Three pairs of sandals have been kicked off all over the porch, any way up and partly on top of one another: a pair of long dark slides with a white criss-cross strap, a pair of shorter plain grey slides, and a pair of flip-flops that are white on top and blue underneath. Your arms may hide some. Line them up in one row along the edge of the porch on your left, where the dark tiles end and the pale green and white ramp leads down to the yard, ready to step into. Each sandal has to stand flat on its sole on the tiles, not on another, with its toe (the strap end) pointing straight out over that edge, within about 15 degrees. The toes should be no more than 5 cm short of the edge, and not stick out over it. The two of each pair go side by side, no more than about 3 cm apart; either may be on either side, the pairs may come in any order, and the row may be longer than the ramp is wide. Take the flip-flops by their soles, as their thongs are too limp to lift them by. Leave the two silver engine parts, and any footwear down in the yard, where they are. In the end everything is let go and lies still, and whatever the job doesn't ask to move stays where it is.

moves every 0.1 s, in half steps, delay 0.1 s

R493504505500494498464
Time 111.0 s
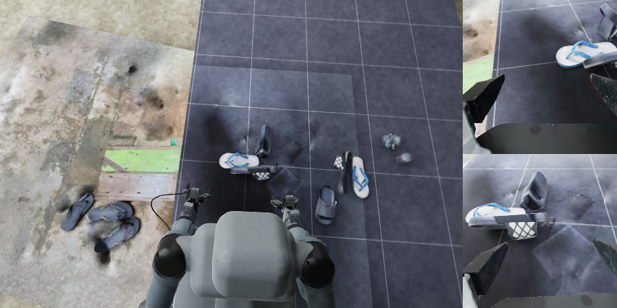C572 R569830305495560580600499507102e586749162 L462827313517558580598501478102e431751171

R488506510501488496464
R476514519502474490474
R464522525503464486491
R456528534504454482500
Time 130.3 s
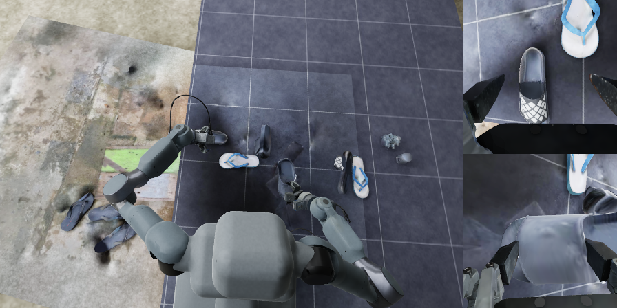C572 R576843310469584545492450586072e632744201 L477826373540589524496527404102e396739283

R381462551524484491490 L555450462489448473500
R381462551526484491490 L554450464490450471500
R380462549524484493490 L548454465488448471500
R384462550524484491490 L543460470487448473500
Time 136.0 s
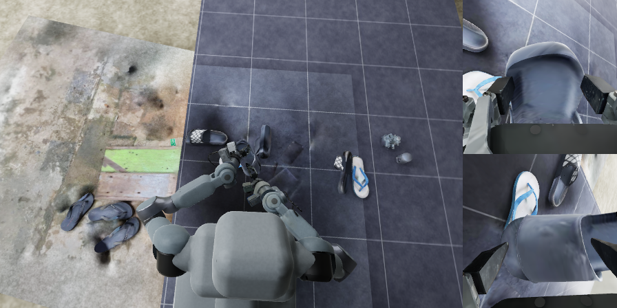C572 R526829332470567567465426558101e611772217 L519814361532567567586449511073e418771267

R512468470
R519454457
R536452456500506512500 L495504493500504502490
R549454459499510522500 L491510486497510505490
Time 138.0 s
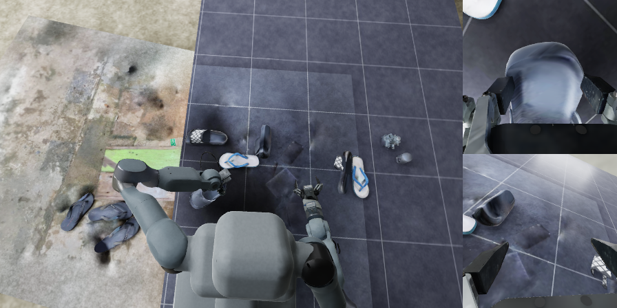C572 R603821322507546589593465511101e599752171 L486851310509600503552498415073e407725302

R583494505491550525500 L443548449491548533490e620456582
R576494506489550524500 L444550446490548531490e635470571
R572492507489550524500 L448544455492540527490
R570492506489550524500e476556558 L452538464495534524490
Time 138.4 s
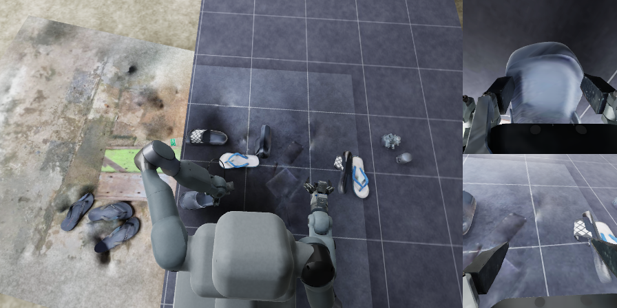C572 R620822321529557577596483477101e589762175 L476861298487599496520498402073e430718317

R576492508485548523500e524544570 L469528471494524517490e589500522
R580494508481546525500 L480520479496516511490e578494518
R586494508481544525500 L489508502501508504490
R594502501474544527500e652466597 L493504507
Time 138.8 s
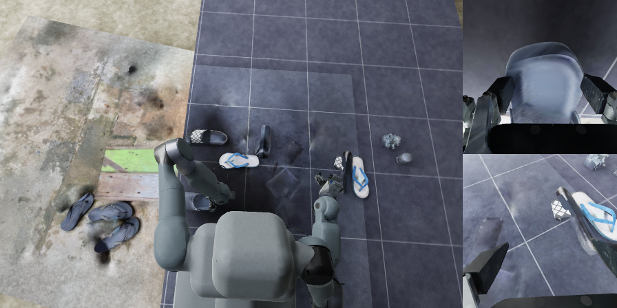C572 R633822322539570559586496448101e593769187 L471865292477597495505496400073e446718321

R590502500475542523500e617472598 L499502506e535484507
R586498501478538520500e583482593 Le543482509
R558498504485524511500 L498500508
R535502501492514509500 L495500505
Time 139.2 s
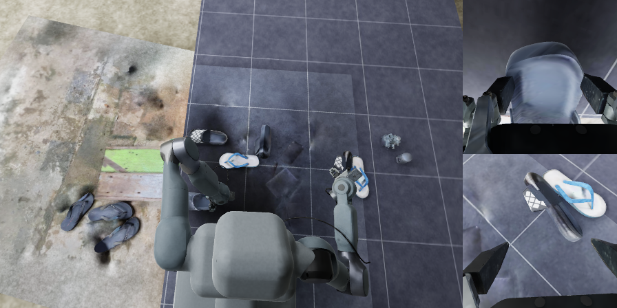C572 R651822322538586533566499425101e617764205 L471866292476597495504496400073e451716322

R515504499495506505500e526482513
R508500500e526478501 Le518494502
R503502496 Le518494502
R497506495
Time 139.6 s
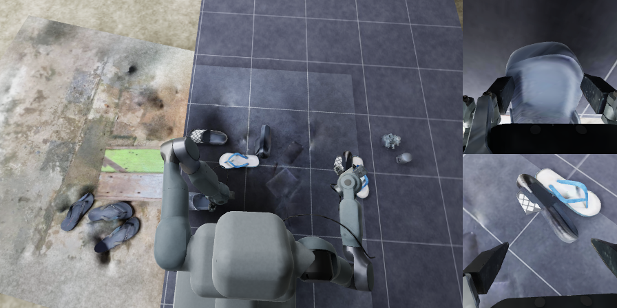C572 R654822323537588529563499422101e621762210 L471866292476597496504497400073e452715322

R499502496
hold
hold
hold
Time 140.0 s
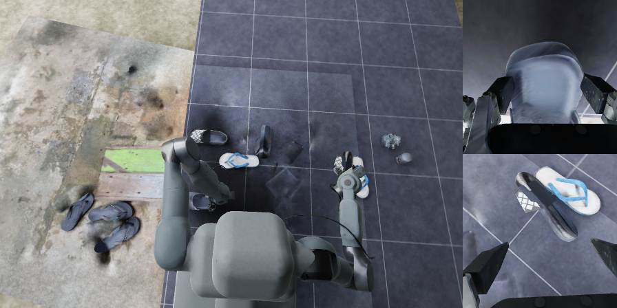C572 R654822322537588529563499422101e621762209 L471866292476597496504497400073e453715322

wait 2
L500506500500500502490
L498512500
L496526499499500504490
L495536497499500506490
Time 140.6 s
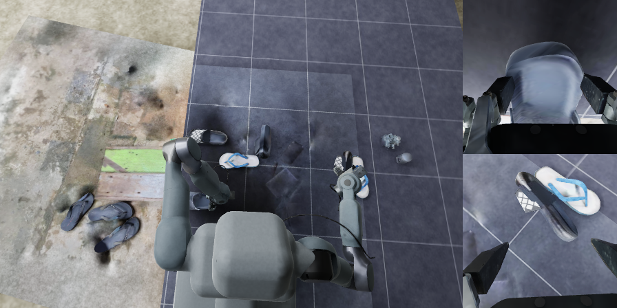C572 R654822322537588529563499422101e621762209 L471867293475597496505497400073e454717322

L498546500
L498552500
L496548499
L498542500
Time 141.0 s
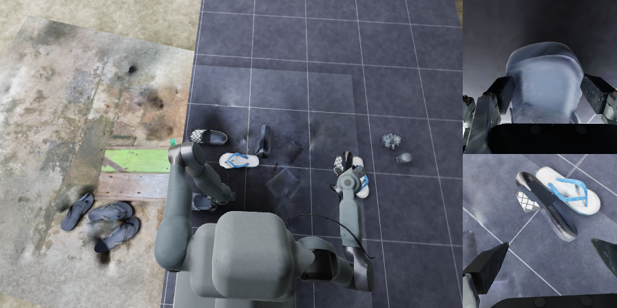C572 R654822322537588529563499422101e621762209 L470876293473596495505496400073e457724320

L498530500
L500520500
L500510498500502502516
L500504498500502502516
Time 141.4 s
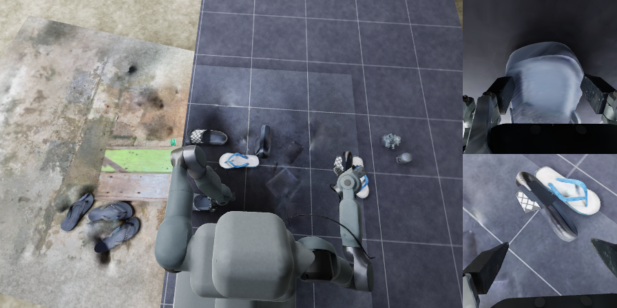C572 R654822322537588529563499422101e621762209 L470882293473596495505497400073e458728319

L498502498500500500513
L498502498
L499502496
hold
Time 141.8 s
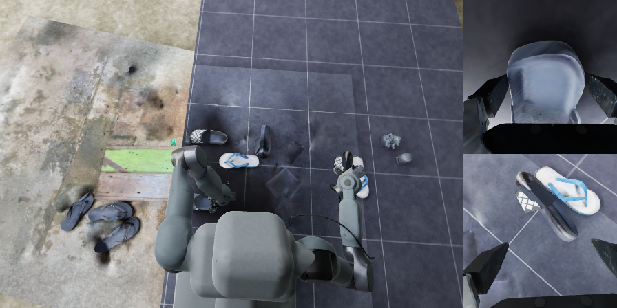C572 R654822322537588529563499422101e621762209 L470882293473596496504497400087e459729319

hold
hold
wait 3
R489506504502494498465 L502490500
R476510507503490495465 L504480501
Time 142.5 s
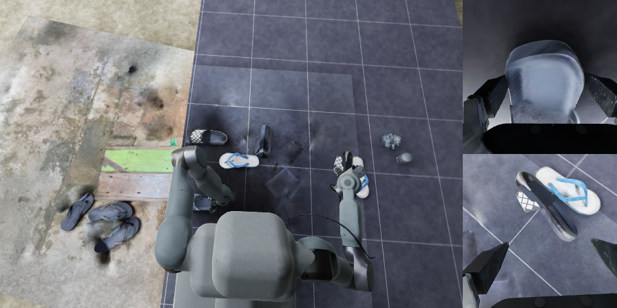C572 R653822322537588529564499423096e621761209 L470882293473596495504496400087e458728319

R444522513506480491475e529464479 L508458502
R417532524508470489492e539454479 L508440500
R396542521508458483500 L496426489
R380548526512452480500 L484418480
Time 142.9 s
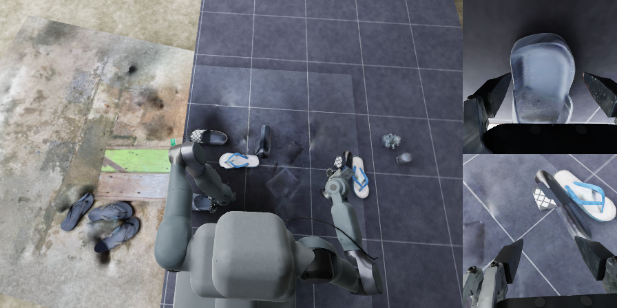C572 R644826326539584538573498431067e625756206 L471875292473596496505497400087e457723321

R370552524512450482500e514486503 L459418463
R372554525510452482500e509496514 L444420454
R378550528510456482500 L428422442
R376554528509460486500 L425424440
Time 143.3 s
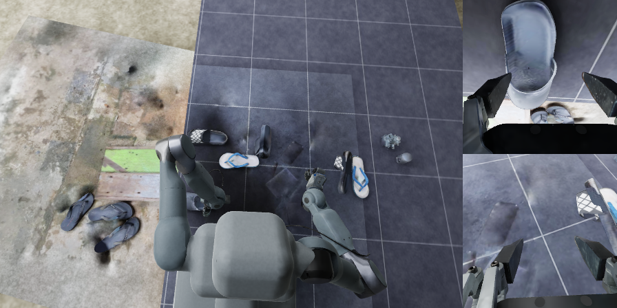C572 R617836333533572561593488464067e626755206 L462857286473596496505497400087e448709322

R378554528509462486500 L434434445e480442500
R380552528509462486500 L442442453e496446501
R382552529510458484500 L459460473
R384552529510456480500 L473474480
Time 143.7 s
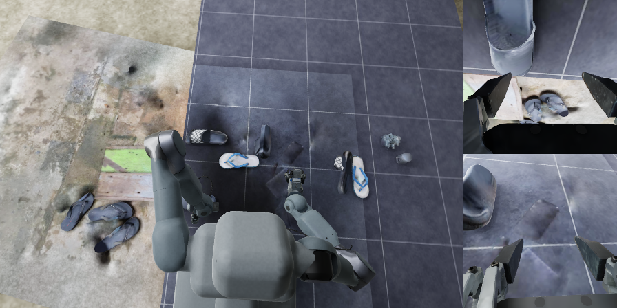C572 R591845339521563575597478491067e622762212 L449845276473596496505497400087e442699322

R384554527510454480500e466536536 L489488494
R384554527512452480500e465536540 L494496499
R403550525510460482500 Le518494504
R416546521508468483500 Le518494504
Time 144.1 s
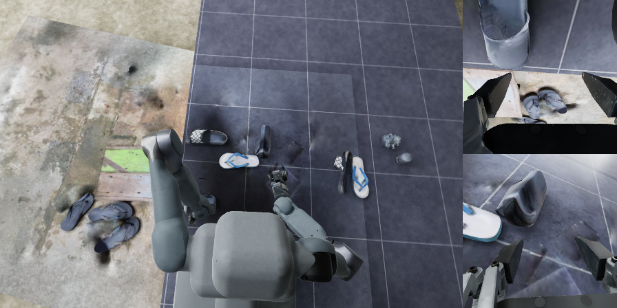C572 R567855345502553585591463521067e616769220 L447843274473596495505496400087e441697322

R441530518506478489500
R463522511503486495500
R487510505501494496500
R495504503
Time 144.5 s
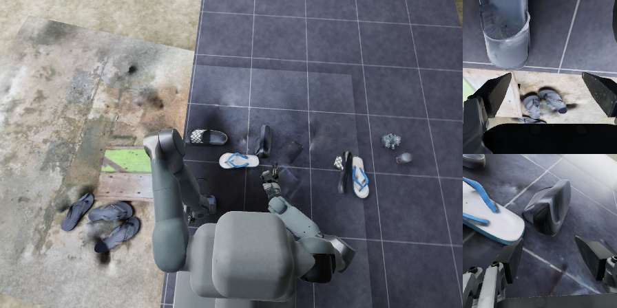C572 R556860348493550586584456532067e612772226 L447843274473596495504497400087e442696322

hold
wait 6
R499504506
R500508512
R498516528
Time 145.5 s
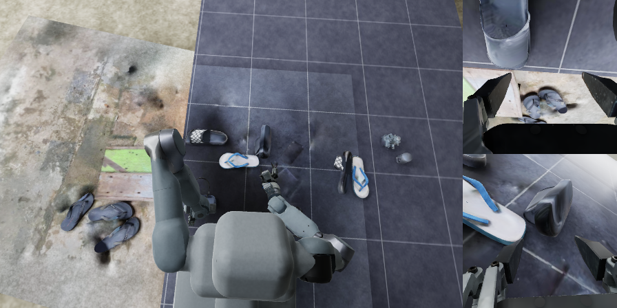C572 R555861349493550586584456533067e611773227 L447842274473596495504497400087e443696322

R497524542
R497530555
R498536561
R498534557
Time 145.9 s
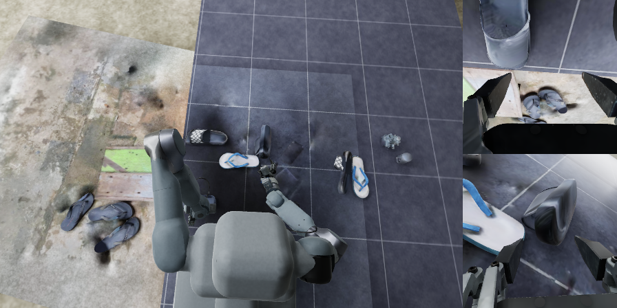C572 R554865356493550586584456533067e607775233 L447842274473596495504497400087e443696322

R502530549
R504522531
R504516519
R502508509500502500460
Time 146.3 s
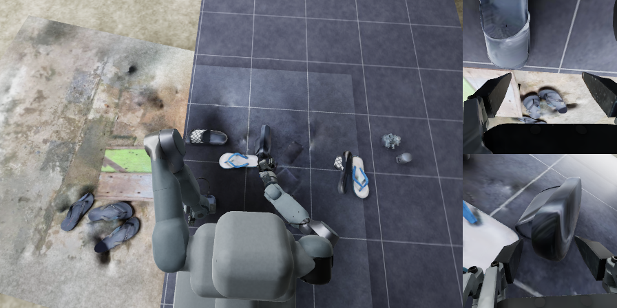C572 R553871366493550586584456532067e600778241 L447842274473596495504497400087e443696322

R502502502500500500460
R502500500502500500460
R502500500500500500463
R502500498500500500470
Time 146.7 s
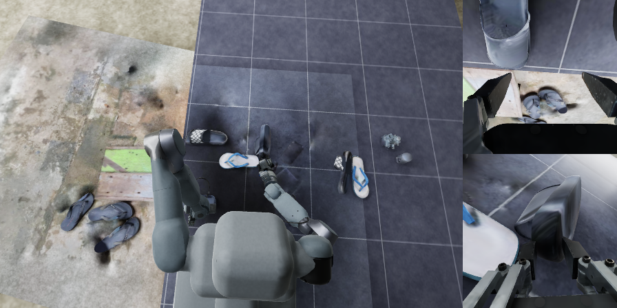C572 R553872367493550586584456532030e599779242 L447842274473596495504497400087e443696322

R502500498500500500471
R500500498500500500471
R500500500500500500471
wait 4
R500492500 L511498508500506498514
R500482500 L521494515503510495514
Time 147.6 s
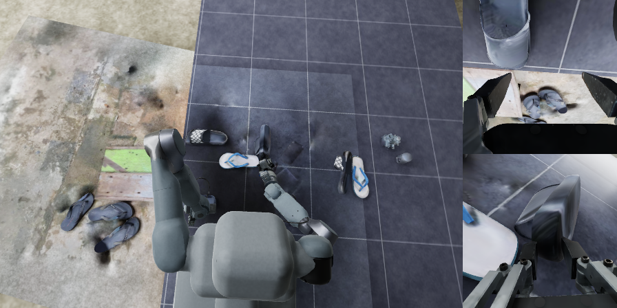C572 R553871367493550586584456532029e599778242 L447842275473596496504496400090e443696322

R499462496500502502490 L544488534507522487510
R497446493501502506490 L566484546510532482500
R491434476500502518473 L580478559513540478500
R490430459497504526475 L591476564513546474500e505462497
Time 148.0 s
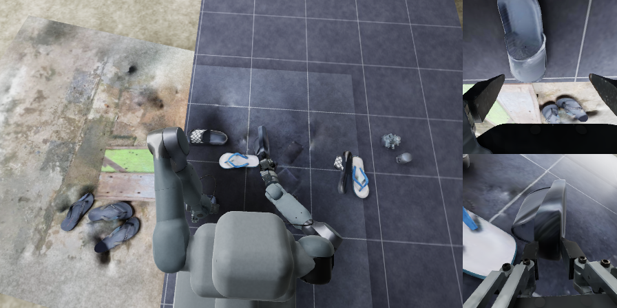C572 R554864365492551586586460532024e604776238 L457840283483598506485503401101e447691323

R487436436494504538477 L589474565513548474500e493462494
R481438425494506550479 L587474565513544474500
R483446413493508552480 L590474570513542476500
R484446409495508552481e529464408 L589476573513542478500e491466492
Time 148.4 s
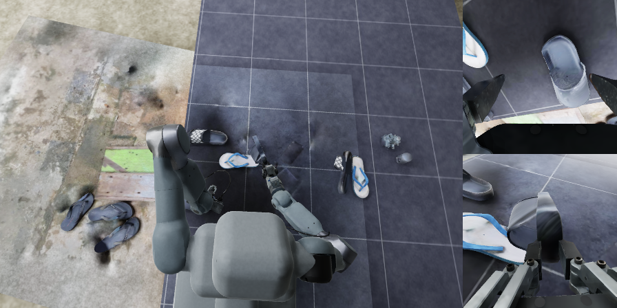C572 R552855353483552584594484530020e613771226 L475836295504599516457516411101e449684322

R484446407493508552481e527458408 L592476580515540479500e471474490
R489446404491508551490 L593474583515536477500
R489444406494508550490 L596472579513542474500
R489448406494508550490 L588474577515544477500e473492494
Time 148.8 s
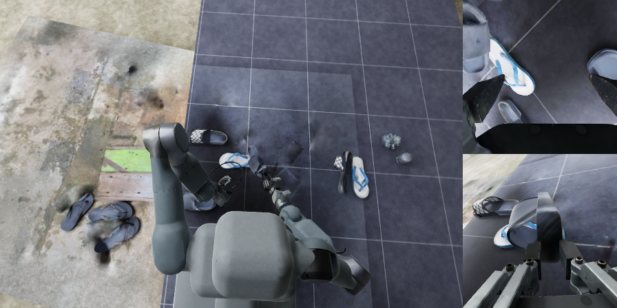C572 R548844330467547582593528522021e620761206 L497830310530593519434535434101e448677320

R486452407493508552490 L582478580517544477500e452508496
R490454410493508552490 L590476580516544471500
R491460423493506545490 L581478572513540474500
R493466433494506538490e498466453 L566484567512534480500e477526503
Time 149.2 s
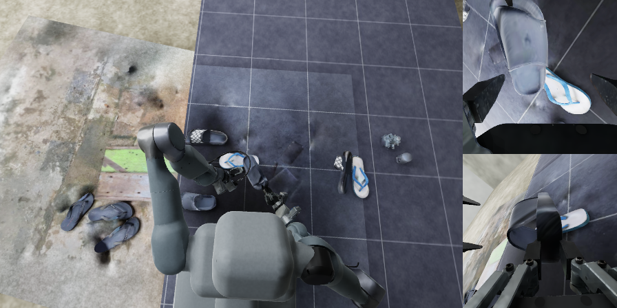C572 R546834310455536582576563514021e624751195 L516824324554583514425555464101e445677320

R497472456497504526490e491480463 L545490548509522487500e463532501
R498482471499504516490 L533492539506510491500
R500488492500502508490 L521494517503506495500
R500494502 L507498507e490508500
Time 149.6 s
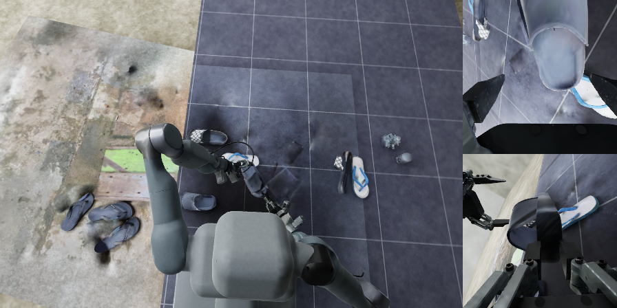C572 R545830301452531582565575510021e624746188 L524822332562578509425562478101e442681320

R501494506 Le488506500
R501494506
R499494506
R499494504
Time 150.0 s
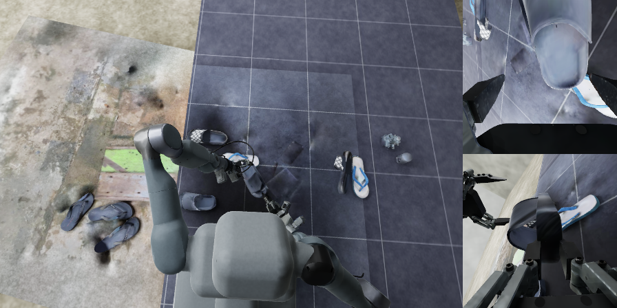C572 R545830301452531582564576509021e624746188 L524822332562578509425563479101e441681320

R499496504
R499498504
hold
hold
hold
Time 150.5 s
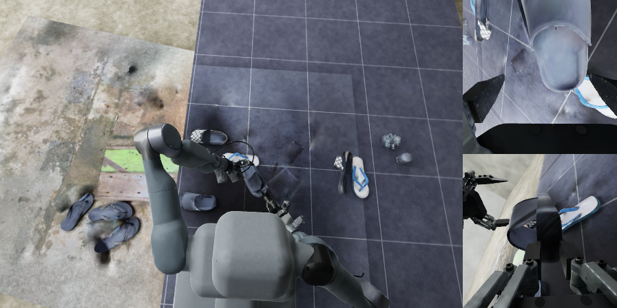C572 R545830302451530582564576510021e624746188 L524822332563578509425563479101e441682320

hold
L498510498496498501500
L496520497491496502500
L501538496485492503500
L507550497483490503500e481558504
L519560498485494501500e483574505
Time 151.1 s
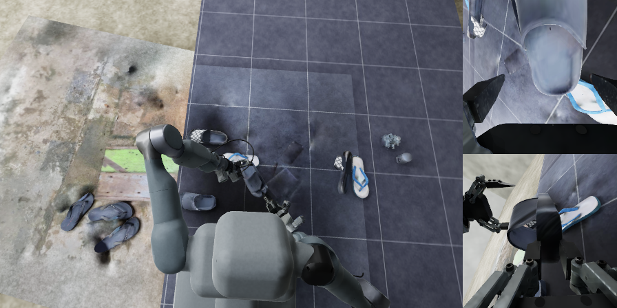C572 R545830302451530582564576510021e624746188 L524828332561579506425559471101e441687321

L528564502488494500500
L534556503494496501500
L536546501e510560502
L526532501e495550497
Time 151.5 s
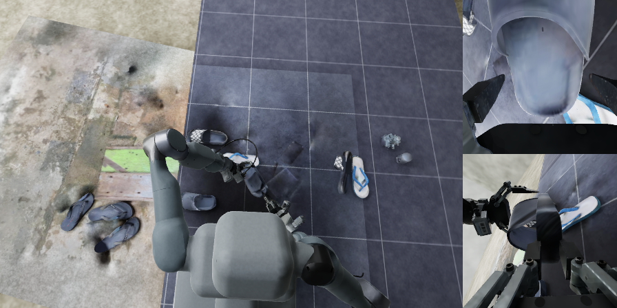C572 R545830302451530582564576510021e624746188 L529840332560580502426557464101e442700322

L518520502
L507508504500500500460
L504502501500500500460
L502500498500500500460
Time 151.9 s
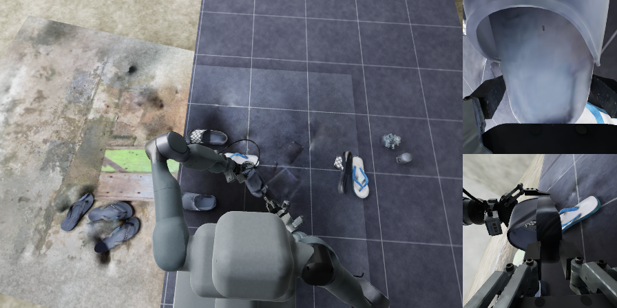C572 R545830302451530582564576510021e624746188 L532844332560580503426557464083e441706322

L502500498500500500460
L502500498500500500460
L502500498500500500460
L502500498500500500460
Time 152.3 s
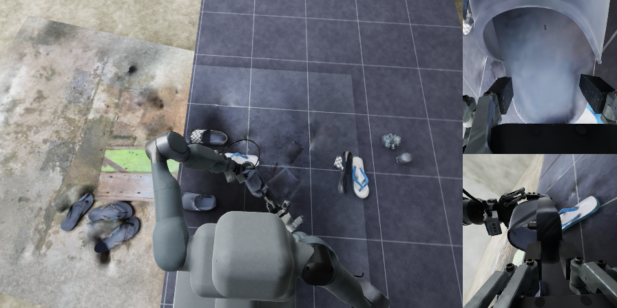C572 R545830302452530582564576510020e624746188 L532844332560580503426557464072e441706322

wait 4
R498498500500500500530
R498498500500500500530
R500500498500500500525
R505506497500500498508
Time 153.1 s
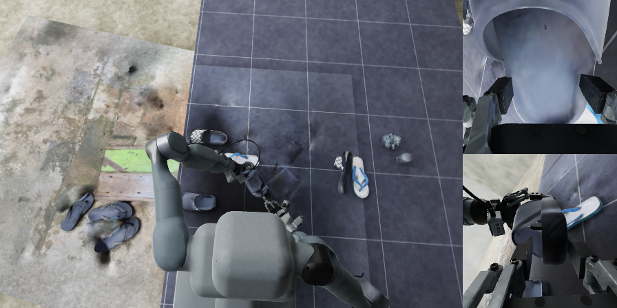C572 R544829302451530582564576511045e624746188 L532844332560580503426557464071e442706322

R505506497
R504506499
R502504498
hold
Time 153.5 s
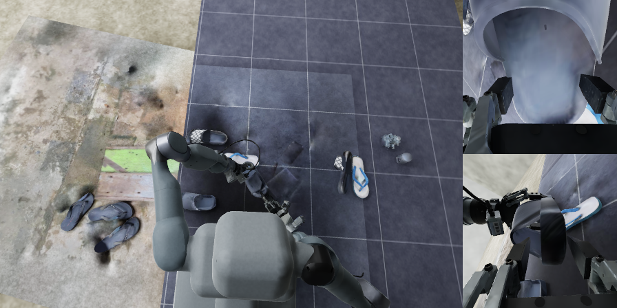C572 R545829302451530582564576511049e624746188 L532844332560580503426557464071e442706322

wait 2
R506498493
R509494486
R521488468
R527480457 Le481512494
